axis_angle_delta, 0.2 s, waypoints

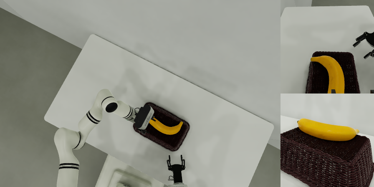R 269 -140 78, 79 33 -51, 41 -91 5, 58. L 381 66 235, -7 -60 -80, -99 12 0, 59. Camera 392 124 1292, 11 4 -99, 38 -92 0

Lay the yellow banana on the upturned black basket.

done
